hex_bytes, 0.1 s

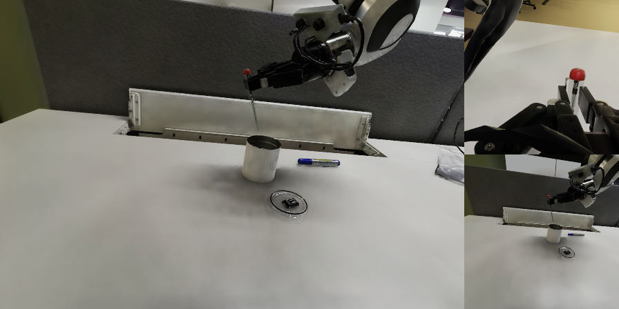R 51 81 500, -89 37 -28, -29 1 96, 18. Camera 311, 5 45 89, 99 -11 0

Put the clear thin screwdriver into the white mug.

7527EA819800800800FF2
